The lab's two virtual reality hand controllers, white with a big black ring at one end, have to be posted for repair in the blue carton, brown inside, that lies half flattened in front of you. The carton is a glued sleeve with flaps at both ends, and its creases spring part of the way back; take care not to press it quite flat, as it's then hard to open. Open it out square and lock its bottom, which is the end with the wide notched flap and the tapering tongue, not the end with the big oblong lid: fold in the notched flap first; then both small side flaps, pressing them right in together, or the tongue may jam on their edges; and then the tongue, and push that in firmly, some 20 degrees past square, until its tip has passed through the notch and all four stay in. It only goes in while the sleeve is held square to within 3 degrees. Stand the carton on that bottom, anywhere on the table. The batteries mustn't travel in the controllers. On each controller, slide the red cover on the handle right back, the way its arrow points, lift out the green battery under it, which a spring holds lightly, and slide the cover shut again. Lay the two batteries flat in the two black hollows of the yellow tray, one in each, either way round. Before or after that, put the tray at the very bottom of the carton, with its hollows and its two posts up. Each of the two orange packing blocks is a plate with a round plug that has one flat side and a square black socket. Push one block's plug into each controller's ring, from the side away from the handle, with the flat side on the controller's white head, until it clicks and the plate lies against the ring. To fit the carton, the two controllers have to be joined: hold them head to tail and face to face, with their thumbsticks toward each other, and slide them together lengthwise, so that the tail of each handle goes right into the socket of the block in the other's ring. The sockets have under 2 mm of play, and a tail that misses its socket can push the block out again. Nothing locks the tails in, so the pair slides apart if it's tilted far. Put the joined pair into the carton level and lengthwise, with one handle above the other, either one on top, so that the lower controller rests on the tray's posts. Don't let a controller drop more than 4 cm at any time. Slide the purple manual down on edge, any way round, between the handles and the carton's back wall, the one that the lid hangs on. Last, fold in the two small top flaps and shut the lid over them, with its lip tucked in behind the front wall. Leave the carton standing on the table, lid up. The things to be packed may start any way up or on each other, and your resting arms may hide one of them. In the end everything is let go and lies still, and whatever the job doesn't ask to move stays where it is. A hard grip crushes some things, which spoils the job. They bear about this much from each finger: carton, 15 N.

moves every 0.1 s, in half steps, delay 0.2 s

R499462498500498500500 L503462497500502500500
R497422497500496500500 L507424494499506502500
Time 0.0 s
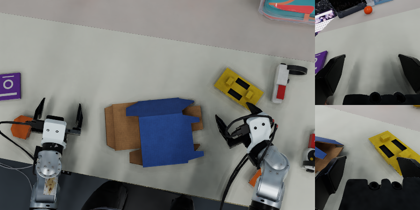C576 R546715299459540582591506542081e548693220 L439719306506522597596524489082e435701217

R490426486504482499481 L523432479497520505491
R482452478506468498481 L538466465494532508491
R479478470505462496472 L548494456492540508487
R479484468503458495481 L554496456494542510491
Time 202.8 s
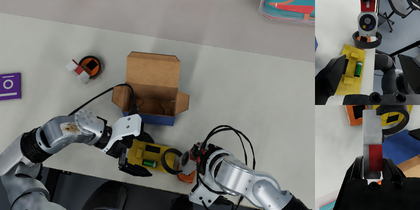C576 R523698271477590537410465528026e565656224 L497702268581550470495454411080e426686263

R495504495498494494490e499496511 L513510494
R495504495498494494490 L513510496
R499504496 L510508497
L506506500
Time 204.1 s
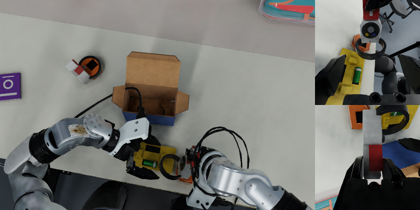C576 R521698270480592535406472521026e564656227 L500704267581550470495454411080e430688263

hold
L515512494500498500500
L526522491501496498500
L530528490
L517520495
L515514496
L515514496
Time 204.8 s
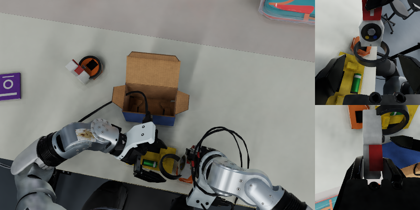C576 R521698270480592535406472521026e564656227 L504707265582549471496455411080e432691262

L517514493
L512510497
L510508497
L512508497
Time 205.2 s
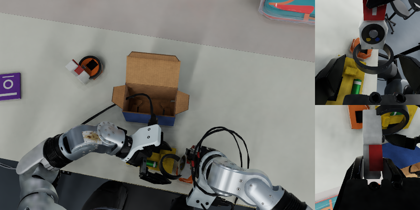C576 R521698270480592535406472521026e564656227 L507709264582550471496455411080e434693262

L515508496
L515508496
L508506498
L504502499
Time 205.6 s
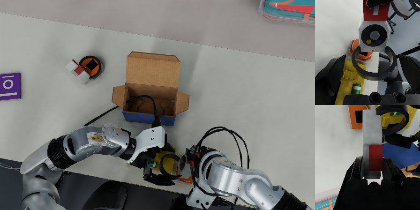C576 R521698270480592535406472521026e564656227 L509711263582550471496455411080e436693262

hold
hold
L499500498502498499470
L499500498502500499470
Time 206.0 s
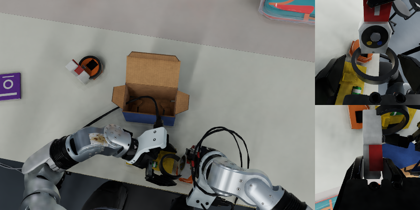C576 R521698270480592535406472521026e564656227 L510711263582550472496455411080e436694262

L501498498500500500483
L500500500500500500489
L500500500500500500489
L500500500500500500489
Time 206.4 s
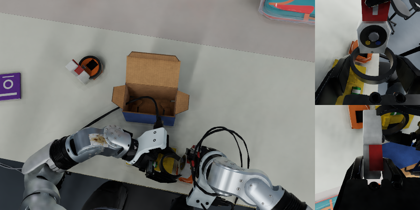C576 R521698270480592535406472521026e564656227 L510711263582550472496455411062e436694261

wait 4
R500500500500498500519
R500500500500498500519
R502500499499500498513
hold
hold
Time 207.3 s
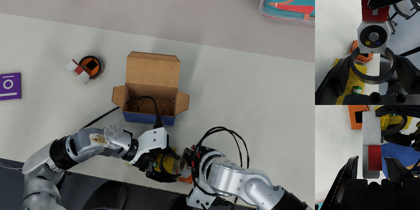C576 R521698270479592535406471520043e564656227 L510712263582550472497456410062e437694261

hold
hold
R505474488
R511446478
R514428469499500502500
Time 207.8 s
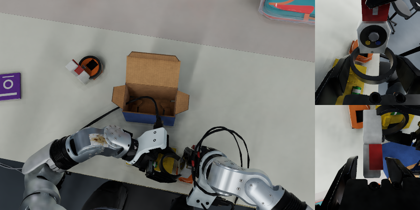C576 R522697270480592535407472522044e564654225 L510711263582550472497456410062e437694261

R505440474491508513500
R499454482483516519500
R496470493476524527505
R499478496474528528505
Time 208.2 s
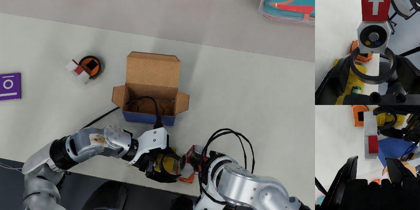C576 R524687266479592533408470525044e565648221 L510711263582550472497456410062e437694261

R501486498474532528505
R501488498474532528500
R502490499473532528500
R500492500473532528500
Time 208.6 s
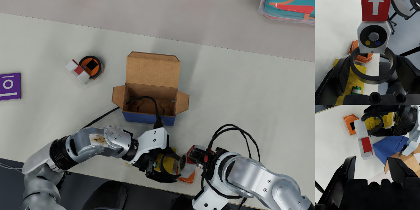C576 R523683265467591524421460546050e565646220 L510711263582550472497456410062e437694261

R500494500473532528505e498490492
R501496498473532528505e499490490
R502498499476528527505 L477480506501496489490
R500500500478526525500 L456460512500494479490
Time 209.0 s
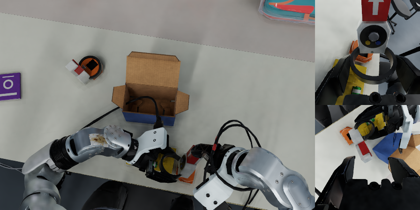C576 R523681265457588517437457565055e565646219 L510711263582550472497456410062e435694260

R500498500481522522500 L446446515501494473490
R500500500479526522500 L454434513504496462490
R502500499476528525500 L454434515506494455490
R502502501474532528505 L465438518513494451490
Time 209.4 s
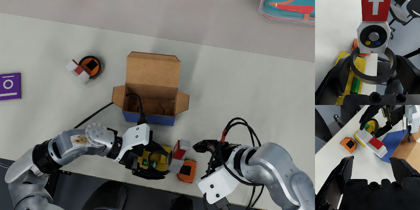C576 R522681265448584514451458576057e564645218 L502707265587542475496455411062e428692256

R501502502475532530505 L475446521520494453490
R501504502475532530500 L491464519525498456490
R501504502474532528500 L504478515526498460490
R501504502474532528500 L523496508530502465490
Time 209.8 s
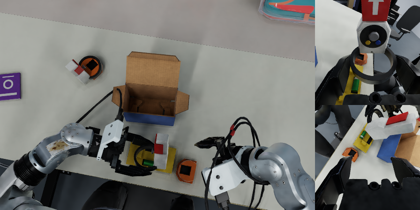C576 R522682264436576512475465590062e565646217 L497696268597513479485465408062e422693247

R502506501474532528500 L537512500531506469490
R502508501478526525500 L548524495527506476490
R502506501484522519500 L548528493520506484490
R502504501487516514500 L541528491514506492490
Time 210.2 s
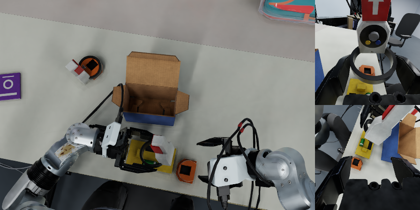C576 R521682264427567513493475596062e565646215 L502696269598497479479483404062e427698244

R502504501490514509500 L535524492511506495490
R501504502492510508500 L529520492509504495490
R502504499493508506500 L523514494507504496490
R502508499487516514500 L513508494
